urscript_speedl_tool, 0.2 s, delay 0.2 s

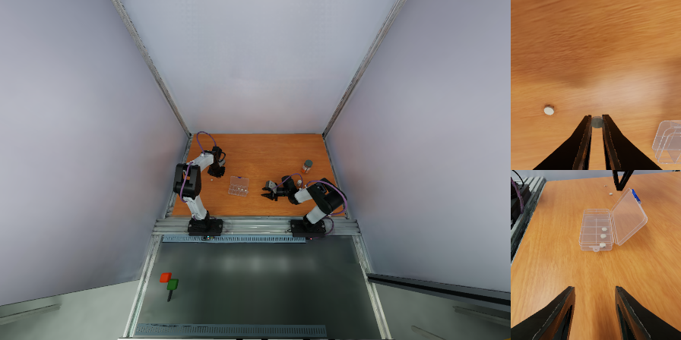R 51 907 364, -90 42 15, 17 2 98, 36. L -251 917 486, 0 100 1, 98 0 -19, 10. Camera 967, 0 86 50, 100 0 0

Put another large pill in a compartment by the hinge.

speedl(in_tool([0.000, 0.000, 0.000, 0.00, 0.00, 0.00]), a=5) # right
rq_move(156) # right
speedl(in_tool([-0.077, 0.111, 0.002, -0.01, -0.06, 0.02]), a=5) # left
rq_move(238) # left
